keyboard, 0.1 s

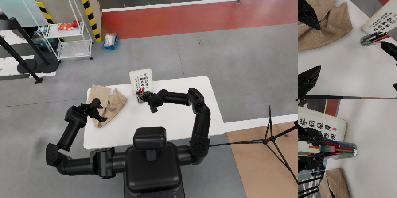R -89 1281 745, -32 74 59, -87 1 -49, 20. L -364 1269 566, 50 82 28, 47 0 -88, 95. Camera 1437, -2 88 48, 100 2 0

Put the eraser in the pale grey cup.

R> x20
